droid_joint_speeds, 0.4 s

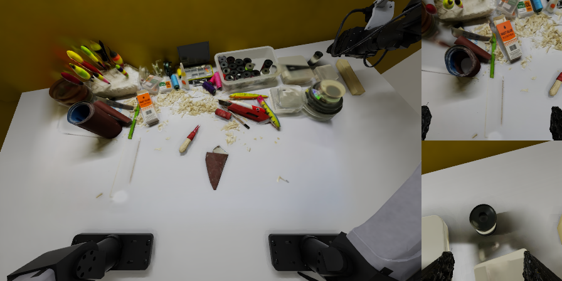R joints -23 145 129 -30 -15 -12, 620 -462 96, 71 -2 -70, -7 -100 -4, 55. L joints 12 76 98 -83 6 10, 275 293 319, 48 0 -88, 0 -100 0, 94. Camera 158 0 396, 34 0 -94, 0 -100 0

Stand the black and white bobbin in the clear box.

[0.06, 0.07, 0.07, 0.03, 0.05, 0.06, 0.40, 0.00, 0.00, 0.00, 0.00, 0.00, 0.00, 0.00]
